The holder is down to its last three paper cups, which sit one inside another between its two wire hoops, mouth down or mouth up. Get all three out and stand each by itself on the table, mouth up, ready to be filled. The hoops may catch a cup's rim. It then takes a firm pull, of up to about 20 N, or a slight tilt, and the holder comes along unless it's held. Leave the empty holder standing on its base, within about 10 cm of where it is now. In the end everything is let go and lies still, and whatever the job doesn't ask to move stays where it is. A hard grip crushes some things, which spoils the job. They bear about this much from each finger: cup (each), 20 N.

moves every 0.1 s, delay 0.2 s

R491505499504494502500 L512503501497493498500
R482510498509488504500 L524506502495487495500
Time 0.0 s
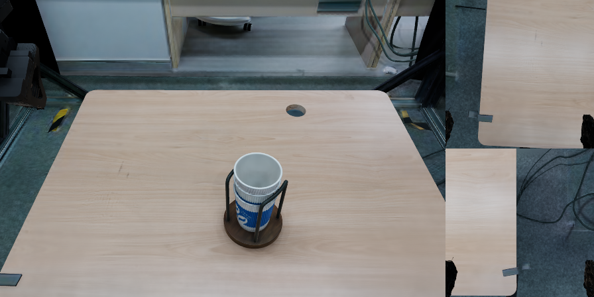C546 R616566330498590545600503499094 L436568332505588547600494501094

R471515496512484505500 L535509503493483494500
R463509497517483505500 L537511502493479494500
R464502501518484504500 L530509500493479496500
R462503504517486504500 L529508498494479497500
R462506505516487504500 L529509498494479497500
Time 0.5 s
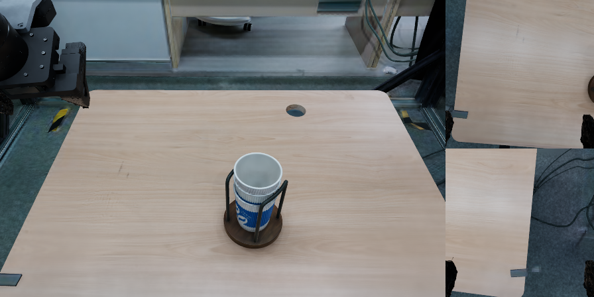C546 R608576327487587548599507513094 L452571335507591542599488510094

R460510504515488504500 L532508499495480498500
R460509503514491505500 L533508500495481498500
R461508504515493506500 L533508501496481498500
R463507505514494506500 L531508500496482499500
R466509505514496505500 L532508500496482499500
